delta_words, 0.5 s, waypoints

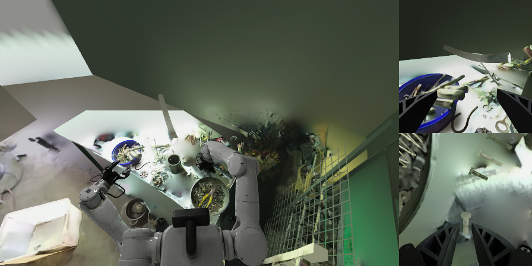R 46 1117 569, -9 99 -8, -62 1 79, 17. L -474 935 529, 30 27 91, 95 -1 -31, 90. Camera 1147, -1 77 64, 100 1 0

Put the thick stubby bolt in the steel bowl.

R down 17 tipnear 1 tipleft 1 open 1
